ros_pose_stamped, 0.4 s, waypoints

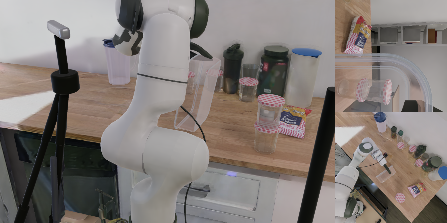R 526 -40 283, -17 -96 -24, -2 -24 97, 2. Camera -612 -202 620, 87 24 -43, 27 -96 0
pose: {position: {x: 0.5259, y: -0.0402, z: 0.2833}, orientation: {x: 0.786, y: -0.059, z: -0.062, w: 0.612}}
gripper: {position: 0.0022}

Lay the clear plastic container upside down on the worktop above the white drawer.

pose: {position: {x: 0.5220, y: -0.0224, z: 0.2927}, orientation: {x: 0.653, y: -0.049, z: -0.056, w: 0.753}}
gripper: {position: 0.0000}
